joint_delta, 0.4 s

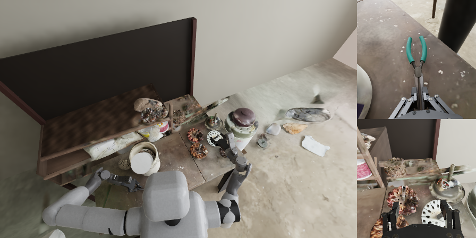R joints -1 8 33 -124 -7 47 55, 471 -321 261, 93 28 -25, 29 -96 1, 72. L joints -91 79 133 -95 -44 -31 -62, 239 241 48, -22 -79 -57, -97 25 2, 10. Camera -96 -37 1216, 62 -3 -79, -8 -100 -3

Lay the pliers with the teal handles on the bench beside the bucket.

L586482438531509482513520
